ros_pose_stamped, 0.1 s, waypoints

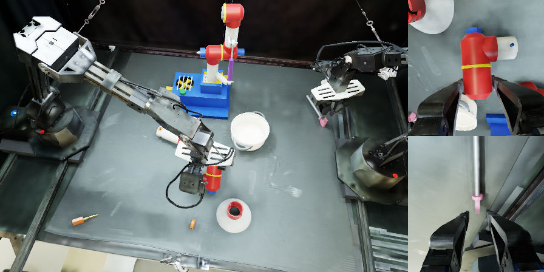R 165 -350 52, -4 -2 -100, 38 -92 0, 25. L -66 -23 61, 10 -22 -97, 16 97 -20, 42. Camera -426 -59 777, 53 9 -84, 15 -99 -2
right_pose: {position: {x: 0.1653, y: -0.3499, z: 0.0520}, orientation: {x: 0.981, y: 0.194, z: -0.021, w: 0.004}}
right_gripper: {position: 0.0252}
left_pose: {position: {x: -0.0655, y: -0.0228, z: 0.0607}, orientation: {x: 0.073, y: 0.990, z: -0.108, w: 0.060}}
left_gripper: {position: 0.0417}

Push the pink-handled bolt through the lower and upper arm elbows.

right_pose: {position: {x: 0.1636, y: -0.3514, z: 0.0324}, orientation: {x: 0.981, y: 0.190, z: -0.027, w: 0.010}}
right_gripper: {position: 0.0264}
left_pose: {position: {x: -0.0655, y: -0.0228, z: 0.0607}, orientation: {x: 0.073, y: 0.990, z: -0.106, w: 0.061}}
left_gripper: {position: 0.0000}
